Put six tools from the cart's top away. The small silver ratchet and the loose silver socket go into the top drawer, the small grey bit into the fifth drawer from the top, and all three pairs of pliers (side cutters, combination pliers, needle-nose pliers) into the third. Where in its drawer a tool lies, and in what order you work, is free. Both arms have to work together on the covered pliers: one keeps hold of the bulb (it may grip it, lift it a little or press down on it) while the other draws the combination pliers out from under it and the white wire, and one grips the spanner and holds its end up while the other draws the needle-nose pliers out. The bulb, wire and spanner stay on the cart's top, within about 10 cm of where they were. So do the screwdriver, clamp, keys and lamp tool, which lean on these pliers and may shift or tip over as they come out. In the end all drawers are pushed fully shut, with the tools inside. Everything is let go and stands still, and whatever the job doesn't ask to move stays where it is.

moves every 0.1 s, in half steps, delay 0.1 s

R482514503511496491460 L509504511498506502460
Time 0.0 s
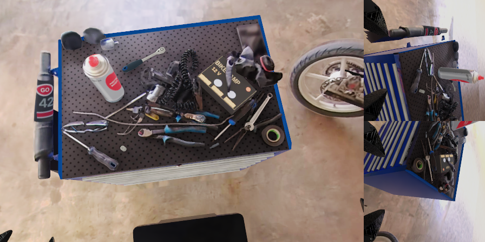C575 R605658253458558569586502551092e602669155 L413658230512558580599500485092e407650114

R463530508523490480460 L516510523496514504460
R443544508532486476460 L528516536491524507460e432444522
R437548510534486474460e367514415 L537518545489528507460e418426535
R433552508534486474475e413454366 L543528543485532507472
R436558502530484472485 L539528545487532509482
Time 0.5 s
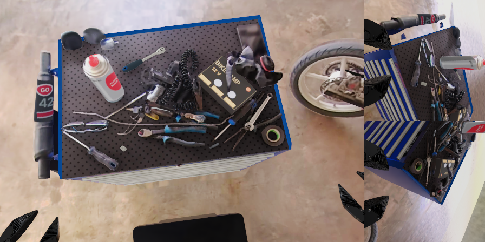C575 R595665257463547580577469555043e581674144 L419660238521563575595504469041e395640120

R436568496528484474494 L541524547487530509493
R434570498528484474500e507420420 L543522547487530507500e432432586
R434572498528484474500e505452456 L539522547487530509500
R432566501530484474500 L537526545487530509500
R433562506530484474500 L539526545487532509500
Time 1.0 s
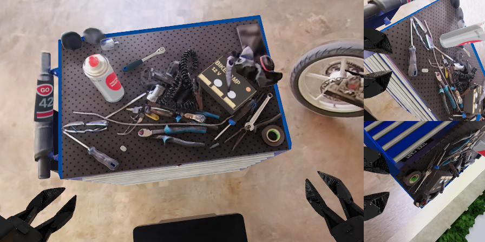C575 R580678259463532587556432548033e577658122 L428666250534572561583507445029e378625141

R437556510532484474500e513508511 L537526545487530509500
R439552510534484472500e525510516 L537524547487530509500
R435556506532484472500 L537524547487530509500
R435554510534484472500 L537524547487530509500
R439550514536486472500e514526531 L537524547487530509500
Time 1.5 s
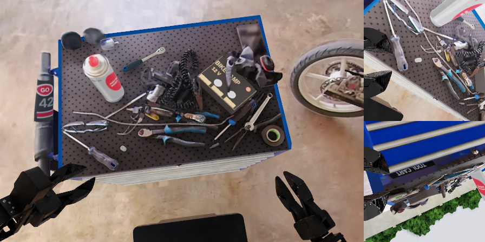C575 R564691261456515589528408529033e578662126 L438671262542580543565506424029e373610166

R441550514536486472500e526520530 L535524546489528509500
R433552508534482470500 L535524546489528509500
R442540532526486478500 L535524546487530509500
R452526555519490485500e532530556 L535524548489530509500
R470508560513494493500e549518551 L527522540491524509500
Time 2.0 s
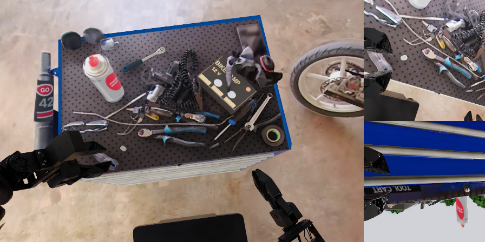C575 R550703266448502586502400504033e580670135 L447676274544587523542502409029e378600190

R477504545 L522518530491518507500
R490500525 L513510517496508504500
R497498510e512500507 L504504506
Re510496501
R496502498
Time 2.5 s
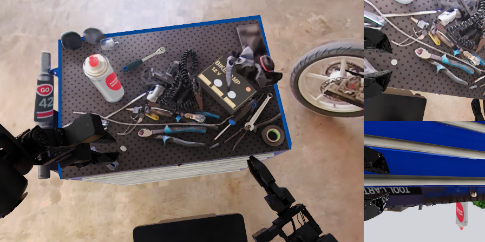C575 R547703274446500584500400500033e586672142 L450679279543589515533500406029e383597201

R496502498
hold
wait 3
R500500500500500500468 L508526505
R500500500500500500468 L516550507
R500500500500502500477 L514554501
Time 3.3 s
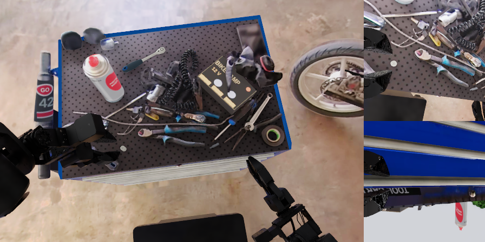C575 R547703274446500584500400500018e587672142 L451681280543589516533501406029e384598202

R500500500500502500489e534486500 L508544499
R500500500500500500489e536486502 L502522500
R498502498500498500489 L500508500
hold
hold
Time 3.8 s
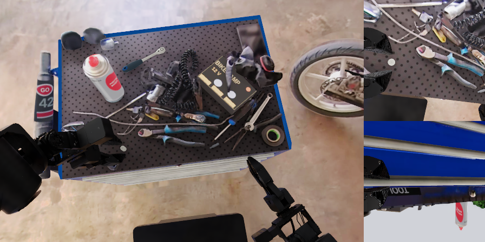C575 R547703274446500584500400500012e590671142 L452689279543589515533500406029e385601204

hold
hold
hold
hold
hold
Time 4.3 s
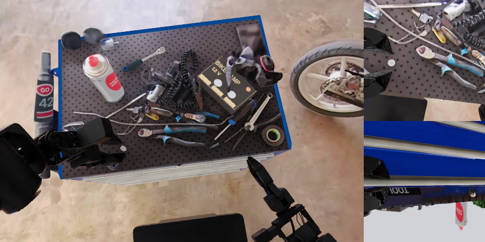C575 R547703274446500584500400500012e590670142 L452688280543589515533500406029e385600204

R500500496 L502500500500500500471
R501500490 L502500500500500500471
R504500474 L500468500500500500480
R507500460e526470474 L500436498500500500492
R508500438e529454458 L509430456502506500492
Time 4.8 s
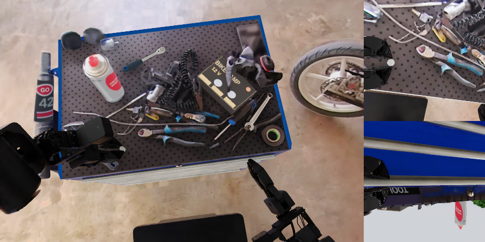C575 R547703271447499585500400500012e591668140 L452685279543589514533499406009e384600202

R509502422 L512448411502510498492
R513502401 L515478373500514498492
R515500389 L515496365500514500492
R515502395e516424443 L514538379500512500492
R512502411e521430457 L513570401500510500492
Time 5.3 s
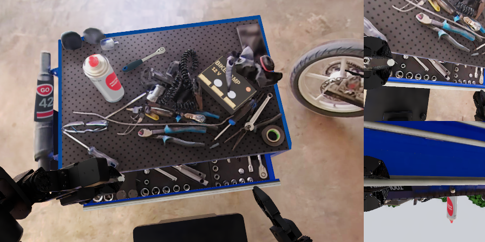C575 R550703249446499584501400499012e594655127 L455678255544589511524500403009e378600189

R508502436 L506586434
R507502452 L505584462
R506502476 L501552484
R503502492e508488499 L501520490
Re508494503
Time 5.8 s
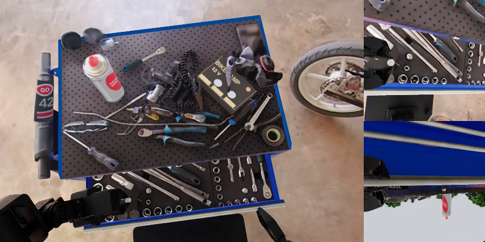C575 R551703237446499584501400500012e596645121 L457694244544589509520499402009e375607183

hold
hold
hold
L500520500
L500542500
L498568496
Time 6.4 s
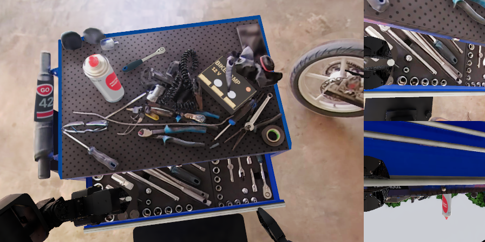C575 R551703237446499584501400500012e597645121 L457696244544589510521500402009e375607184

L500580494500500500492
L499564492
L499544490
L500520498
L500510496
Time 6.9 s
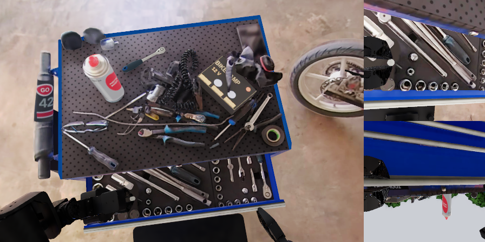C575 R551703237446499584501400500012e597645121 L457710244545589510521501402009e376611187

hold
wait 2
L500500498498500500522
L500500500500500500522
L500500500500500500518
L500500500500500500507
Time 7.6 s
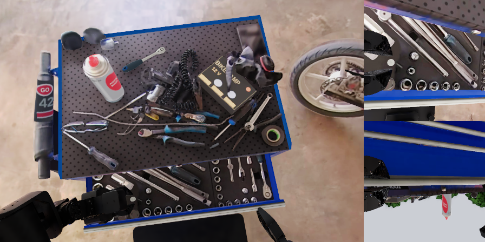C575 R551703237446499584501400500012e597645121 L457710244544589510521500402025e376611187

hold
hold
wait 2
L500470500
L500440500
L501396516504498500500
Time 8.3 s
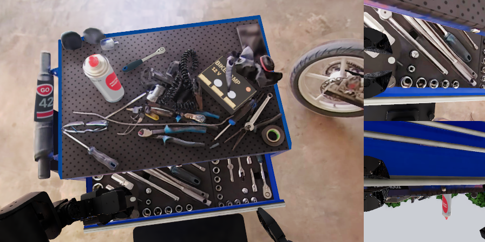C575 R551703237446499584501400500012e597645121 L457708243544589508521499402029e376609187

L502374524508496503500
L510374559517490511500
L516388583521484519500
L525412610526480528500
L528432624530476530500
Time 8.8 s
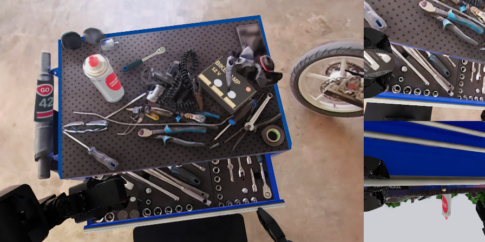C575 R551703237446499584501400500012e597645121 L459682254534592520531509405029e380598193

L530446622528476530500
L530450622528476530500
L528452622526476530500
L528454622526474530500
L518464627522478526500
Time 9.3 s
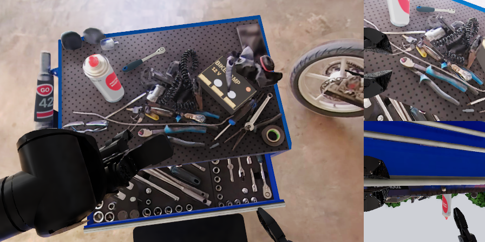C575 R551703237446499584501400500012e597645121 L465669284502588547545541421029e404583218

L511472631517484519500
L495482634509490511500
L491494632504496504500
L483502631
L483504629
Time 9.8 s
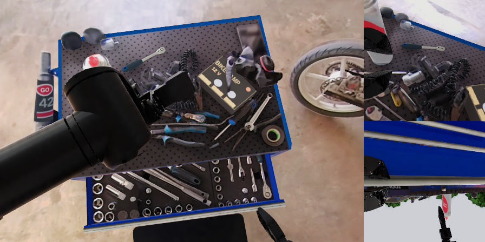C575 R551703237446499584501400500012e597645121 L466663317488583555547554430029e427582231

L472530616500498506500
L459556605499498510500
L457574567497498512500
L459570539499496512500
L479540517500498506500e509542511
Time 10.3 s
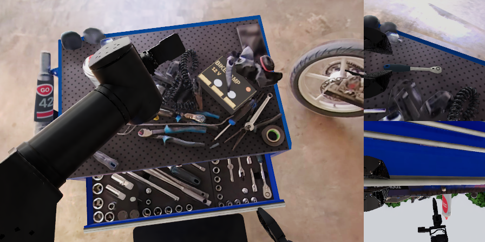C575 R551703237446499584501400500012e597645121 L458674342483582555544556430029e442592237

L494516506e498522504
L504500500
hold
hold
hold
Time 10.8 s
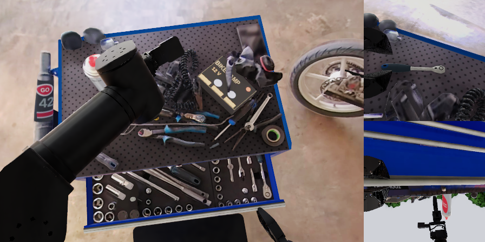C575 R551703237446499584501400500012e597645121 L457677343481582554543557430029e444597239

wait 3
L496516506
L493534512
L491548511
L495552512
L498542506
L500532500
